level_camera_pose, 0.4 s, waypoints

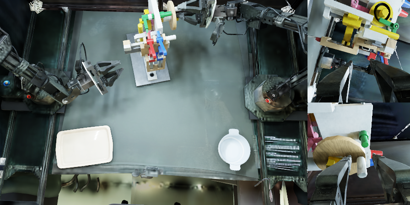R 84 695 521, -100 1 -6, -1 -100 -1, 35. L -131 785 357, 84 0 54, -20 -93 31, 29. Camera 972, -1 96 27, 100 1 0
R521674380400501494499400499035 L467696339584500554480407531029

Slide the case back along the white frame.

R531674384400500499500400499036 L465696338584500554480407531036
